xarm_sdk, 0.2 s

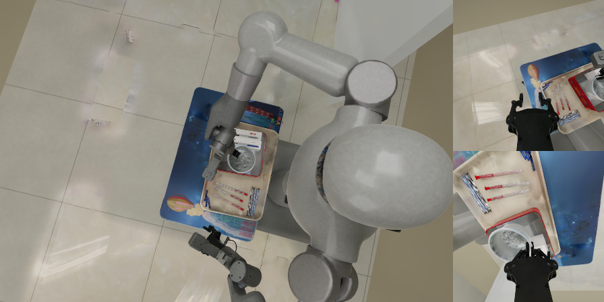R 281 -57 106, -12 3 -99, 96 -24 -13, 3. L 291 270 212, 62 -16 -77, -25 -97 0, 43. Camera 265 95 1348, 3 -12 -99, -96 -27 1
right.set_servo_cartesian([280.8, -56.7, 105.6, -172.8, 0.0, 76.0])
right.set_gripper_position(42)
left.set_servo_cartesian([291.2, 269.9, 212.3, 179.8, -39.6, -14.1])
left.set_gripper_position(525)

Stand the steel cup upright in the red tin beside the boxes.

right.set_servo_cartesian([283.4, -53.5, 77.5, -173.1, -0.1, 76.2])
right.set_gripper_position(0)
left.set_servo_cartesian([291.2, 269.9, 212.3, 179.7, -39.6, -14.1])
left.set_gripper_position(523)
